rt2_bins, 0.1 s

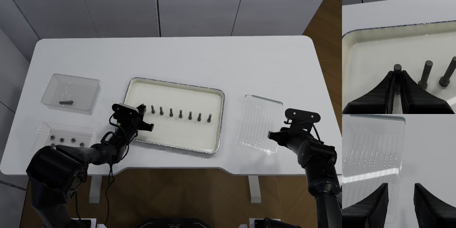R 279 -356 121, 56 -12 -82, -21 -98 0, 29. L 407 112 39, 86 -32 -41, -35 -94 0, 7. Camera -14 -14 869, 44 2 -90, 1 -100 -2

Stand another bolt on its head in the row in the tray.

0 128 128 128 128 128 128 179 128 128 128 128 128 128 196
